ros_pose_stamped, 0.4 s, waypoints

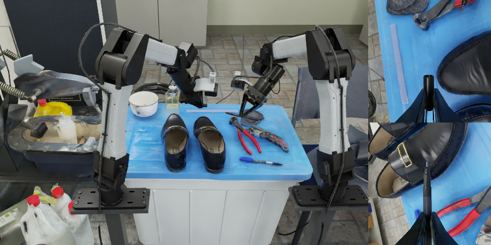R 291 -101 108, -32 59 -74, 72 -35 -60, 9. L 361 41 104, 22 -47 -85, -93 17 -33, 10. Camera -613 120 702, 82 -2 -57, -2 -100 0
right_pose: {position: {x: 0.2913, y: -0.1011, z: 0.1076}, orientation: {x: -0.823, y: -0.438, z: 0.004, w: 0.363}}
right_gripper: {position: 0.0087}
left_pose: {position: {x: 0.3613, y: 0.0407, z: 0.1041}, orientation: {x: 0.586, y: -0.763, z: 0.265, w: 0.060}}
left_gripper: {position: 0.0104}

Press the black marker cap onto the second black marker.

right_gripper: {position: 0.0000}
left_pose: {position: {x: 0.3248, y: 0.0032, z: 0.1039}, orientation: {x: 0.462, y: -0.824, z: 0.327, w: 0.033}}
left_gripper: {position: 0.0000}
